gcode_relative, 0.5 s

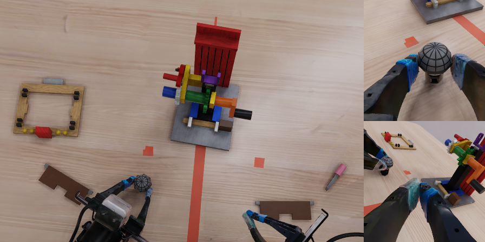R 164 -89 135, 59 81 -1, 76 -55 35, 0. L 218 100 37, 87 -43 -25, -46 -89 -4, 32. Camera 45 9 909, 33 3 -94, 9 -100 0

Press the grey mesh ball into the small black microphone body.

T2 G91 G1 X2.0 Y-1.6 Z2.5 A-0.1 B-0.2 C-0.1 S46.7
